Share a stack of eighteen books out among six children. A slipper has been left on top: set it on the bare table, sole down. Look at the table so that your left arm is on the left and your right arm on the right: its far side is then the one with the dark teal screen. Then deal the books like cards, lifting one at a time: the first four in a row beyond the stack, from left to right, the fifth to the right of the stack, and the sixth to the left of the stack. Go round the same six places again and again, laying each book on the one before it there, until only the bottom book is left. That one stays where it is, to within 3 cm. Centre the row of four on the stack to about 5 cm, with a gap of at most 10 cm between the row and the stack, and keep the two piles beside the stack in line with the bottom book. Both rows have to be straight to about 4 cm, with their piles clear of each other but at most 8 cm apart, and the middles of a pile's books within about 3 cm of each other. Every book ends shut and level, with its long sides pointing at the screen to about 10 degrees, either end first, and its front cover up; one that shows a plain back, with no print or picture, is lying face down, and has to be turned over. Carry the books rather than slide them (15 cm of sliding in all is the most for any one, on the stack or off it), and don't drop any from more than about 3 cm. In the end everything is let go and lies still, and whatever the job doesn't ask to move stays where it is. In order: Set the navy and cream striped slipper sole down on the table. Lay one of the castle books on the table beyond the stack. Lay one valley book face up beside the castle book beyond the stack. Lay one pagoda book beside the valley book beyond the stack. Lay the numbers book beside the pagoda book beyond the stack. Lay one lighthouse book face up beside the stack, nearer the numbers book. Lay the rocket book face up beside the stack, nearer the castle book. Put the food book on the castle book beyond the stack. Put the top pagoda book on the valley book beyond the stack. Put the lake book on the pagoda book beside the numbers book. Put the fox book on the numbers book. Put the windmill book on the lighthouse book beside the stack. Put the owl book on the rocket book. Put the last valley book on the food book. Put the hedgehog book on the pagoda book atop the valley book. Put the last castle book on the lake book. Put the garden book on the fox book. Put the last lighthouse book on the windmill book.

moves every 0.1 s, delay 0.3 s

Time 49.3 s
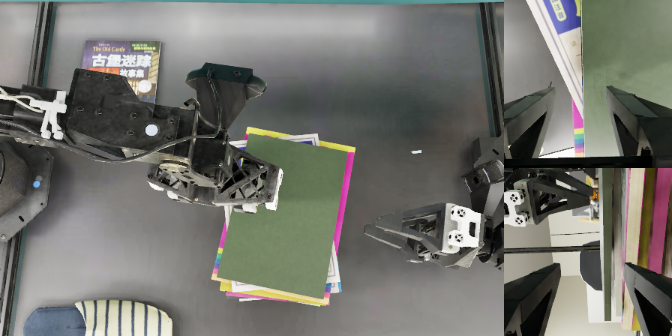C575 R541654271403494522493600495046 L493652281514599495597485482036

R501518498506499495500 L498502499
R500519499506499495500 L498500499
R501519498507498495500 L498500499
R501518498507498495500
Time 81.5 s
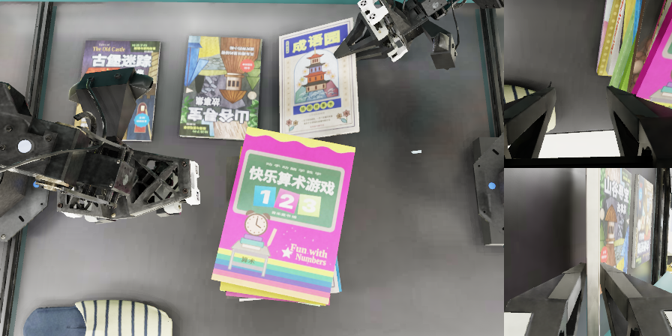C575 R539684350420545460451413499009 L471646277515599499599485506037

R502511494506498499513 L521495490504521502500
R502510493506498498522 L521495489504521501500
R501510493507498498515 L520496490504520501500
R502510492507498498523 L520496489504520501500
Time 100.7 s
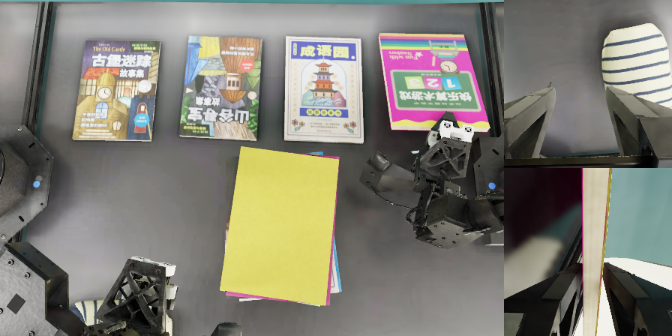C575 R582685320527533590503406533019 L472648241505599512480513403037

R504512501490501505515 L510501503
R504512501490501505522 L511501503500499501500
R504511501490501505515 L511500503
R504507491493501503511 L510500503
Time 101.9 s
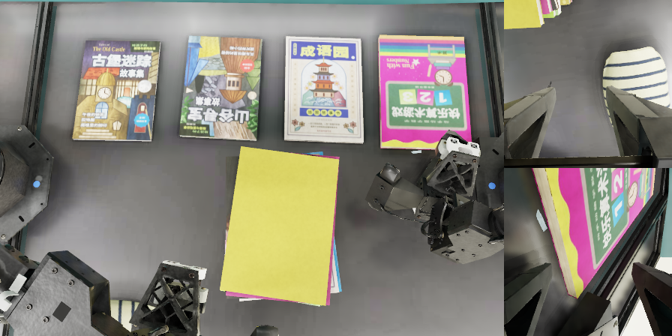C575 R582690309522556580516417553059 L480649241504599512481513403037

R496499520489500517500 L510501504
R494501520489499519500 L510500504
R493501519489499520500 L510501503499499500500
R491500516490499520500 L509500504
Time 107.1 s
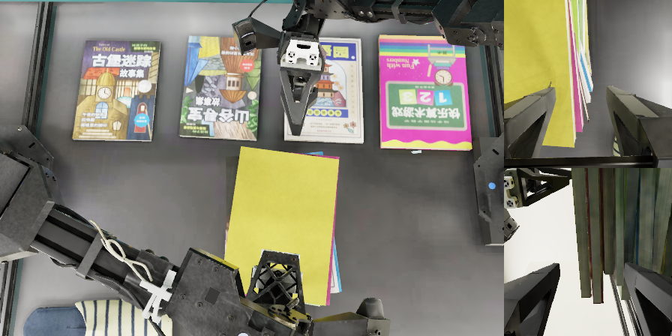C575 R517667311485500401505600499047 L507660245501599513487513402037

R498492493498499506500 L500500503
R498491495498500506500 L500501503
R498491497498500505500 L500501502
R499490497498500505500
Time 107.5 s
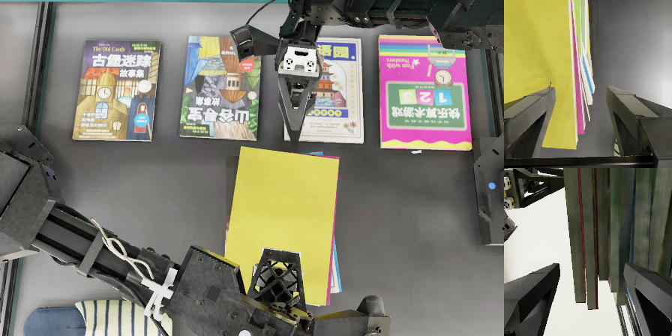C575 R516668309486499401505600499047 L507661246501599512488512402037

R499490497498500505500
R499491498499499504500
R500492498500499503500
R499494499
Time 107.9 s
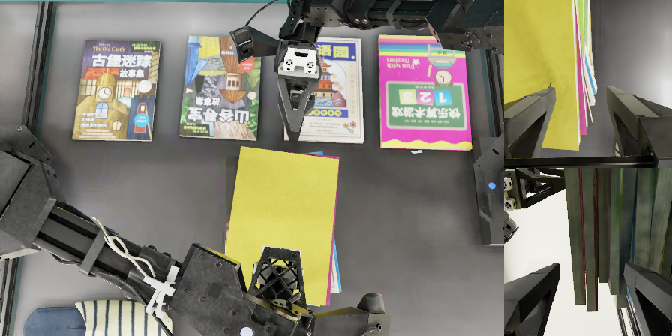C575 R516668309485498401503600498047 L507661246500599512488512402037

R500495500
R500495500
R500497501
R500498501
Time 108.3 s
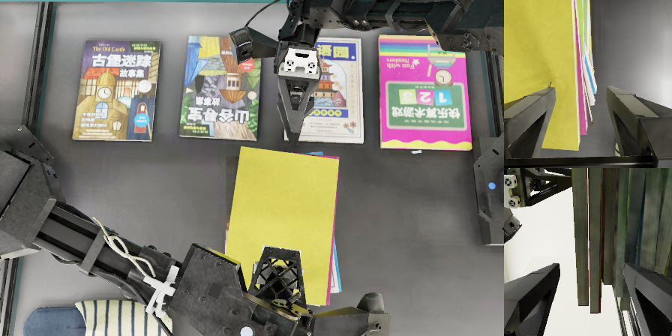C575 R516667308486497401501600496047 L507661246500599512488512402037

hold
hold
L500502500
L500505500
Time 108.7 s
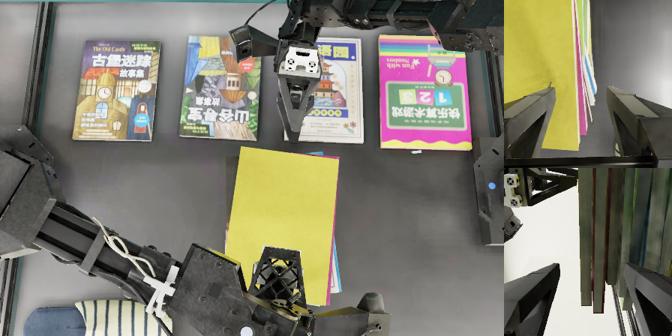C575 R516666308486497401500600497047 L507661246500599512488512402037

L500506500
L500505500
L500504500
L500504500
L500503500
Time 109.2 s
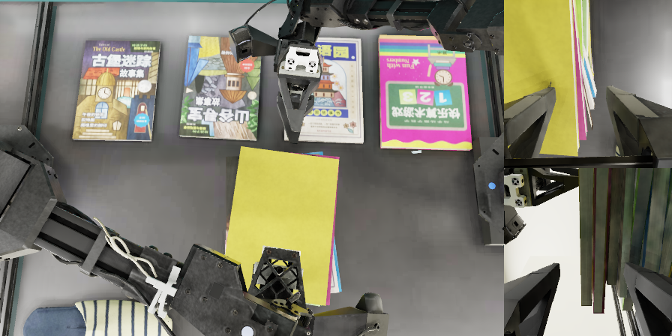C575 R516666308486497401500600497047 L507663246500599512487512402037

L500504500
L500500500
hold
hold
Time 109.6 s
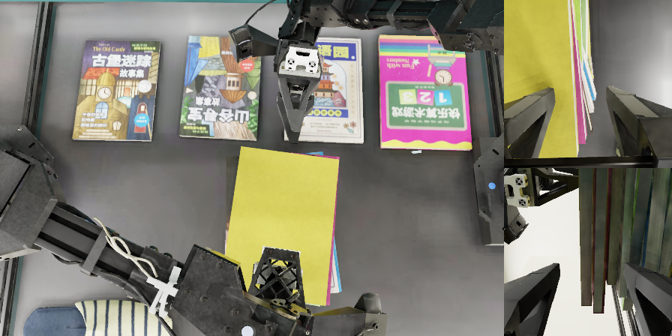C575 R516666308486497401500600497047 L507664246501599512487512402037

hold
L501500506
L502500513
L503500519
L504500525
L505501533
L506501535
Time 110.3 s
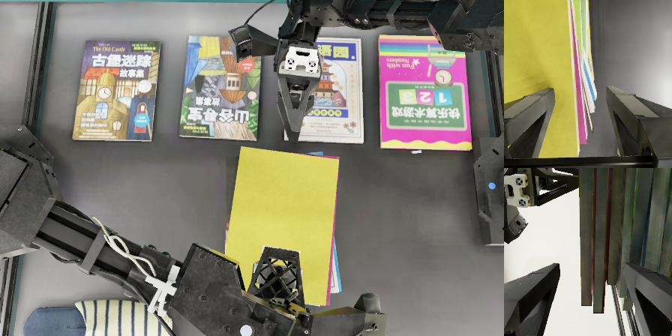C575 R516666308486497401500600497047 L507664247501599512486512402037

L505500533
L504501525
L504501524
L504500522
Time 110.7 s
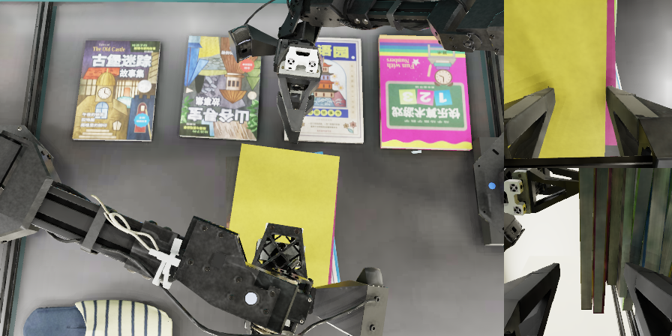C575 R516666308486497401500600497047 L508664254501599511486511402037

L504501523
L503501524
L503501523
L503501522
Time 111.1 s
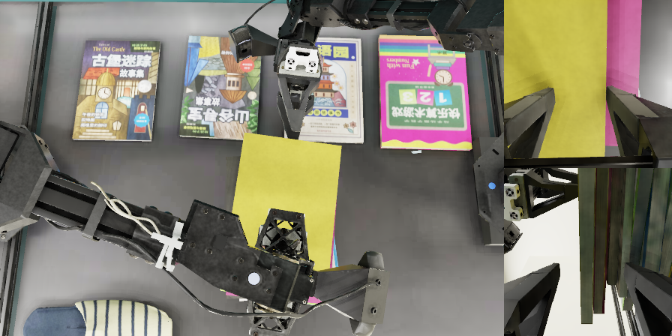C575 R516666308486497401500600497047 L509664258501599511485511402037

L503501521
L503501520
L502502517
L503500515
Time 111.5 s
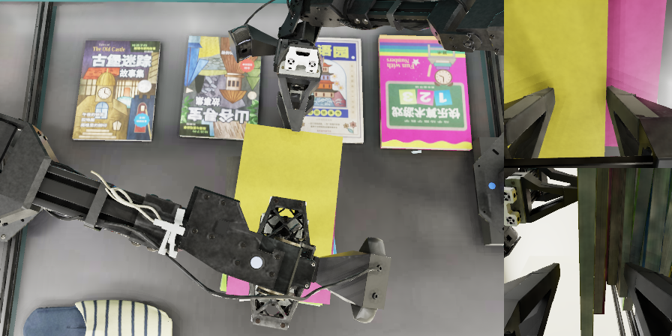C575 R516666308486497401500600497047 L509664261501599511486511402037

L502501513
L502501513
L502501513
L502501513
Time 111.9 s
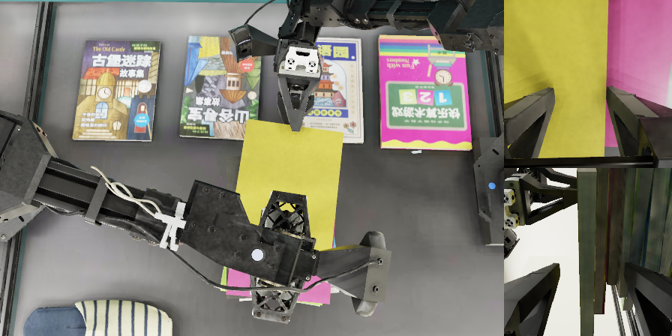C575 R516666308486497401500600497047 L509664263501599511486511402037

L502501513
L502501513
R500500500500500500460 L502501513
R500498500500500500460 L502501513
R500498500500500500467 L502501513
R500498500500500500486 L502501513
R500498499500500499489 L499488506
R500494500500500500489 L497475498
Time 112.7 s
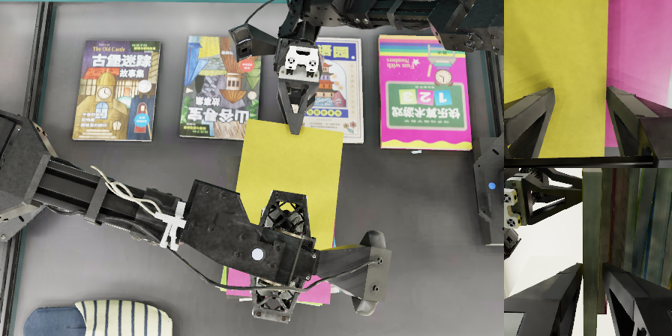C575 R516665308486497401500600497013 L509664263501599511486511402037

R499493499500500500489 L498473497
R500481494501498499490 L491472485
R500466491502498499490 L483470472499501497500
R501460481505495498490 L475473465498502497500
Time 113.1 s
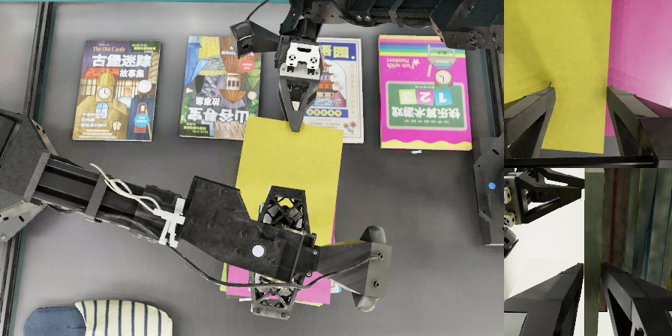C575 R516665309486497401500600497012 L508661265499599513487513402037

R503462474507493497490 L470479461498503497500
R504465469508492495490 L468487464499503499500
R503477476505494497490 L479491473
R504478477506494497490 L477492475
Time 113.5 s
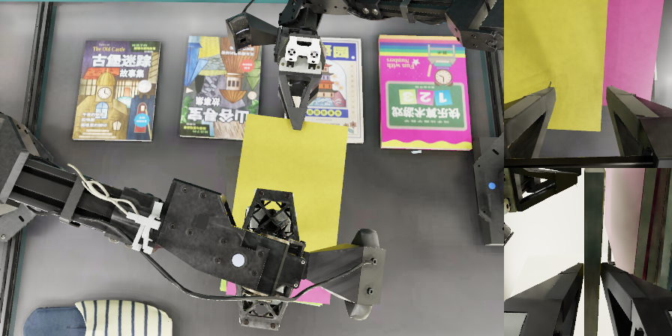C575 R516655306489503401503600502012 L504654261499599513489513401037

R506476475508495496490 L472493475
R507471470509494496490 L467493472
R505478475506495497490 L474493475498502498500
R507480474506495498490 L473495477498502499500
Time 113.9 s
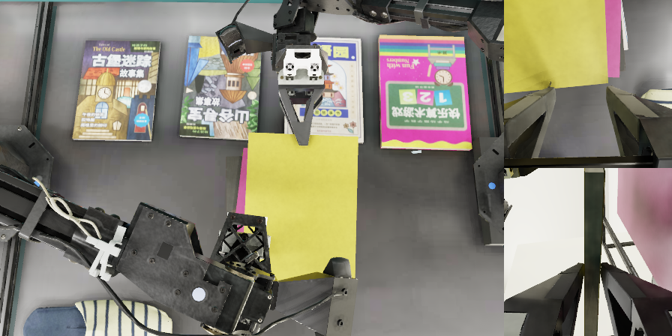C575 R517647298497512401508599512012 L496653255499599514489514402037

R509478473508495497490 L470495479
R511473469510494497490 L465495477
R508481475507495498490 L473496479498503499500
R509481476507496499490 L471498480499503499500
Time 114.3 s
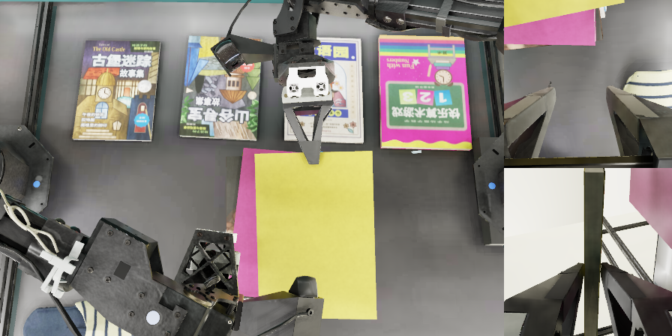C575 R520639289504522403511597523012 L487652250499599513489513401037

R511479475509496499490 L468499483
R514475470510495499490 L464499482
R510481475507496499490 L472500483499503500500
R511481476507496500490 L483499487
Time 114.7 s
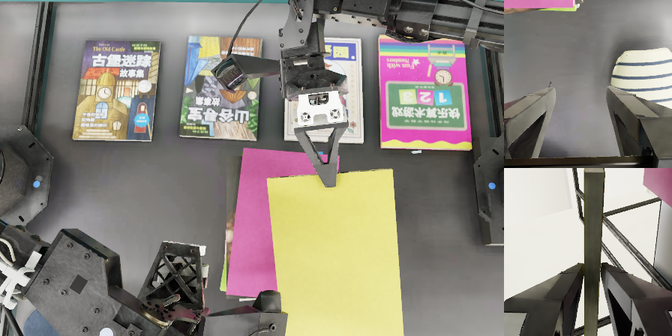C575 R524632281511533406513593534012 L479652246500599513489513401037

R514481475508497500490 L492499490
R517477471510496500490 L495499492
R512483476507496500490 L495499491
R513484478507496501490 L495498491
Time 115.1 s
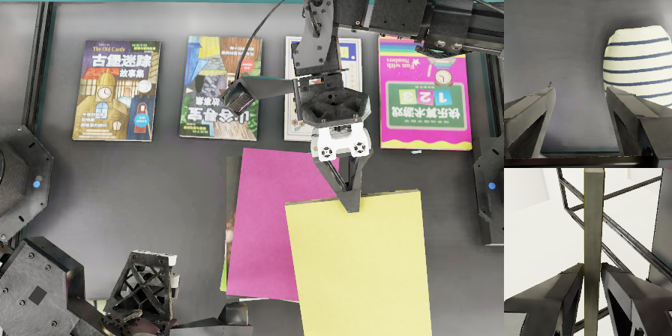C575 R529626273516543411512589545012 L472651244500599513488513402037

R516484477509497500490 L495499491
R521480473510496501490 L496499492
R515484477507496501490 L497499495
R516486479507497501490 L499499497
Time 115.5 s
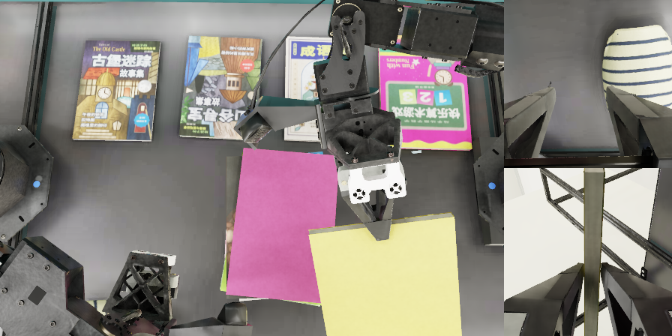C575 R535620265520552417510583555012 L471651244500599513488513402037

R519486479509498501490
R523483475510497502490
R526483473510495503490
R527484474511495503490
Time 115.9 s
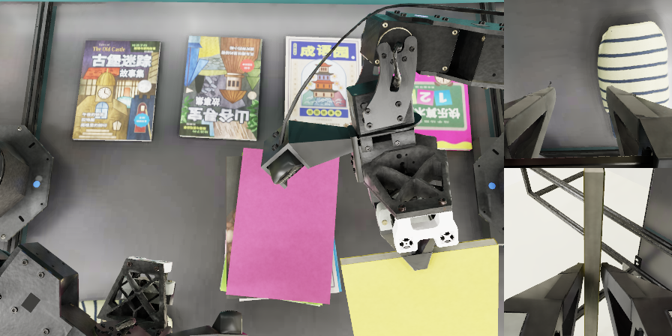C575 R542614257523562425507576565012 L470651242500599512487512402037

R523487479509496502490
R524488480510496503490
R525489480511497503490
R518492484508498502490
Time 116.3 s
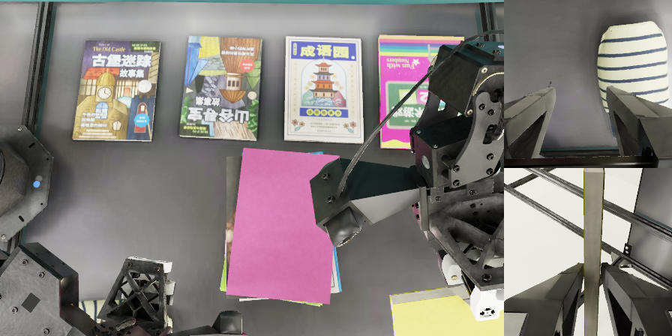C575 R552608249525572435501566575012 L470651242500599512487512402037

R518494484508497503490
R519495484511497503490
R522497482513496504490
R521499481514496504490
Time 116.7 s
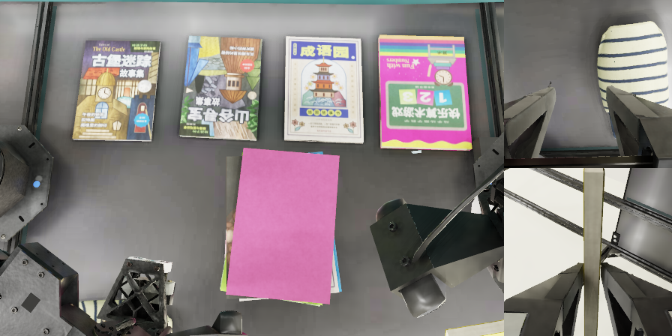C575 R561604243525580446495557582012 L470651242500599512487512402037

R517504482515497503490
R513509483516498503490
R508516482518498503490
R503524481521499502490
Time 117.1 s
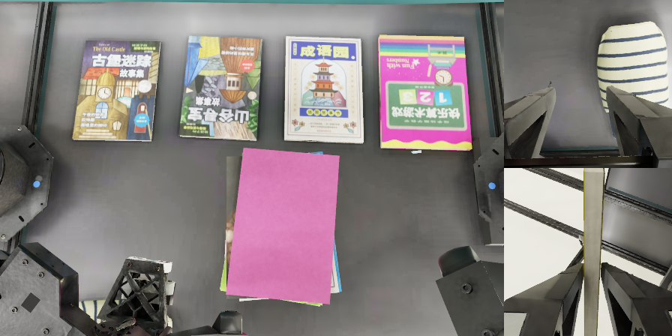C575 R570602238523589461488543590012 L470651242500599512487512402037

R498531480523500502490
R495536480524501502490
R492539482524502502490
R490542484524502502490
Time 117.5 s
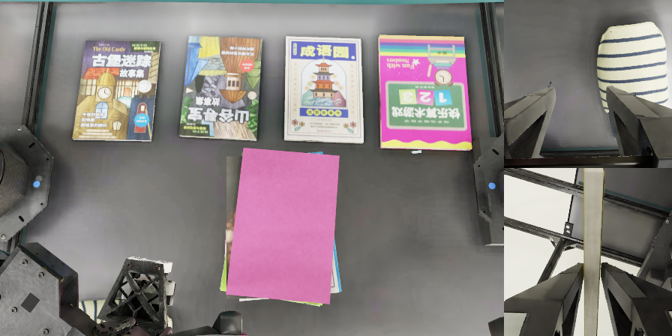C575 R575606234520596482484522596012 L470651242500599512487512402037

R488544488524503503490
R488547492525504503490
R488549496526504503490
R488549498526504504490
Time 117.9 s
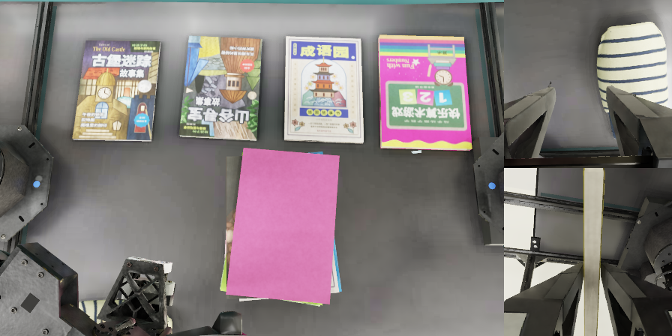C575 R574618228517598507484495599012 L470651242500599512487512402037

R491535499518503503490
R491535502518503503490
R489539505520503504490
R490534505517503503490
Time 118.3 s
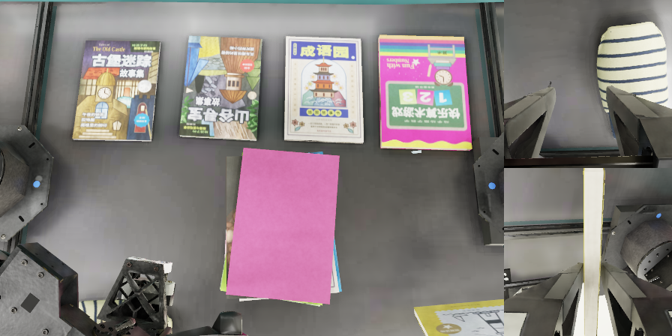C575 R571632227514594532488470594012 L470651242500599512487512402037

R490534507518502504490
R489538511521503505490
R491532509517502504490
R491532512518502504490
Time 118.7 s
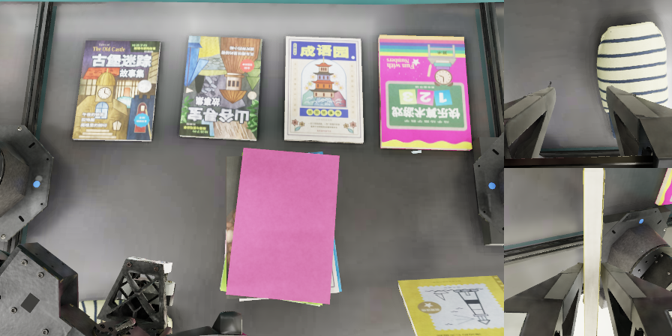C575 R569641229513587547491453588012 L470651242500599512487512402037

R490536516520502505490
R491532515518501504490
R490531518518501504490
R490532523520501505490
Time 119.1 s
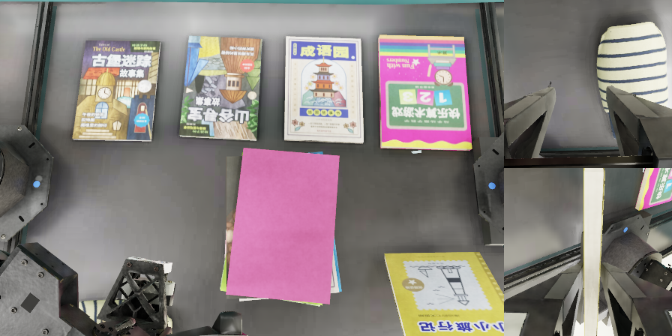C575 R566651232511577562494438578012 L470651242500599512487512402037

R490529522518501505490
R490529525519501505490
R489530529520501505490
R490528529519501504490
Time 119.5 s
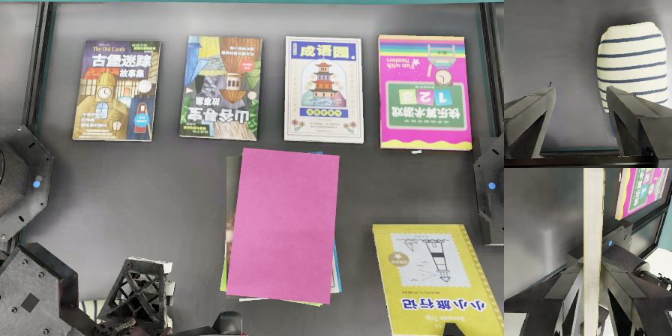C575 R564661238509565575496425566012 L470651242500599512487512402037

R491526529518500503490
R493524526516500503490
R494523524515500503490
R495519521513499503490
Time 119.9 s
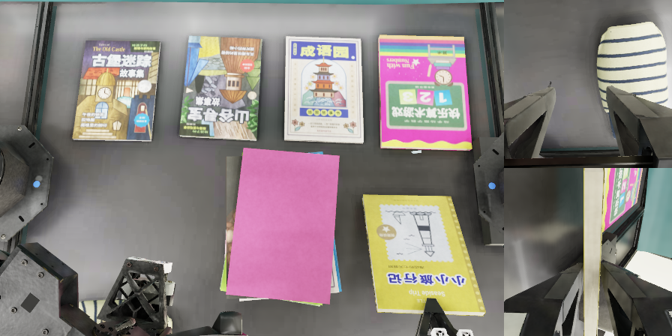C575 R562670246508551585499414552012 L470651242500599512487512402037

R496517516510499502490
R497516512508499502490
R497515510507499502490
R498513509506500502490
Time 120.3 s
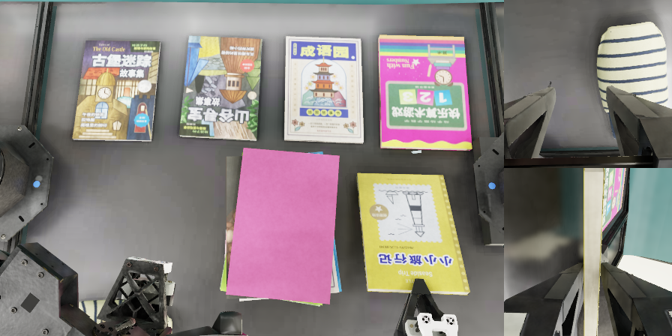C575 R560676252507541591500409541012 L470651242500599512487512402037

R498512509506500502490
R498511509506499502490
R498511509506499501490
R499510508506499501490
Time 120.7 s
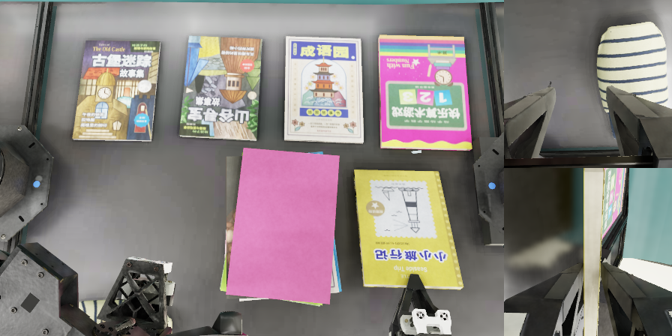C575 R560680254507539592500408539012 L470651242500599512487512402037

R498507507506500502490
R498504507506500502490
R498503507505500502490
R499503506505499502490
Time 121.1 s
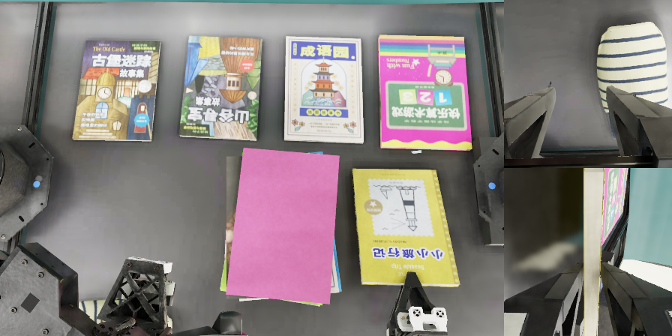C575 R560683254506538592500407538012 L470651242500599512487512402037

R499503505505499502490
R499502505504500501490
R500500503
R500500502
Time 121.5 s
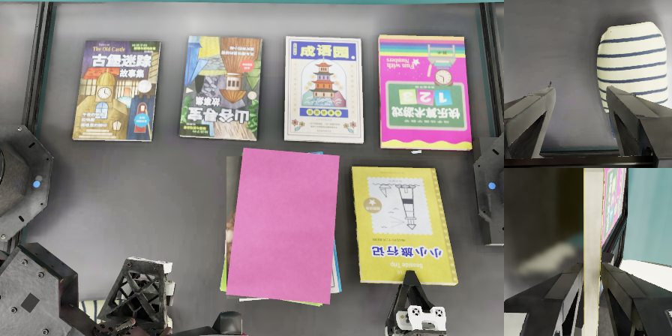C575 R560684255506536593501407536012 L470651242500599512487512402037

hold
hold
hold
hold
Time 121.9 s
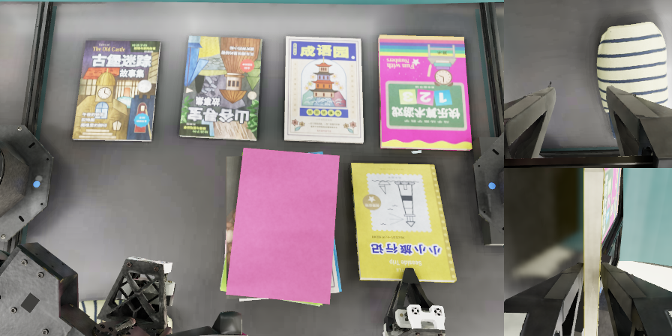C575 R560684256506533594502406533012 L470651242500599512487512402037

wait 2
R500502496500499500490 L509494506494497503500
R501505493500497500490 L518487511488494507500
R501508493496497501514 L527483519485491508500
R500510493492497501500 L530484523484489508500
R500512495489498501514 L529485523483489507500
R500511496488499501500 L528486523482490506500
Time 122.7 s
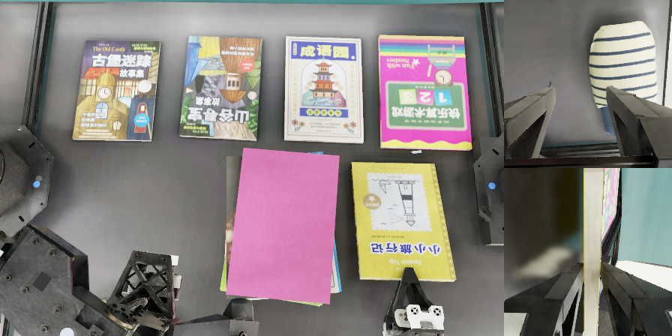C575 R560685256505533594501405533013 L473648243496600503490503400037

R500509497488500501516 L528487524481491504500
R500509497487500501514 L529488527481491503500
R499509497487500501521 L529489528480491502500
R500508497487500501515 L528491529480491502500
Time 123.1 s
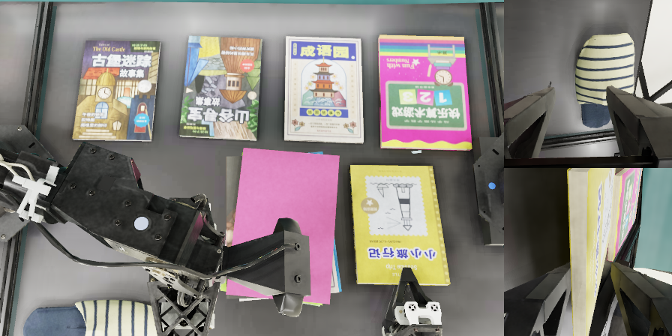C575 R560690255503541591501409541031 L483642252489598482505482402037

R499505496490500501508 L519495519487495502500
R500501487493500501505 L518497520486496501500
R499499479494500501500 L521498522483496500500
R499499480495500501500 L517499518487497500500
